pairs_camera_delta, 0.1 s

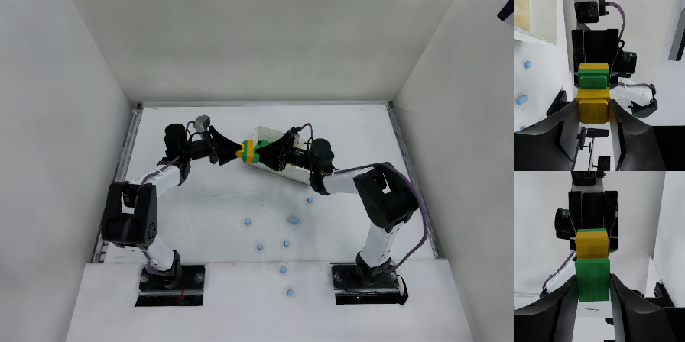R 9 -56 900, -93 -34 14, -8 55 83, 31. L -61 -67 899, 93 -25 26, 8 -54 -83, 31. Camera 963, 0 -52 -86

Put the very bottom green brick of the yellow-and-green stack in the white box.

R: position x=+8 y=+6 z=+3 rotation rx=+0.6 ry=+8.9 rz=-8.3 grip=-31 | L: position x=-1 y=-1 z=+0 rotation rx=+0.1 ry=+0.1 rz=-0.1 grip=-31
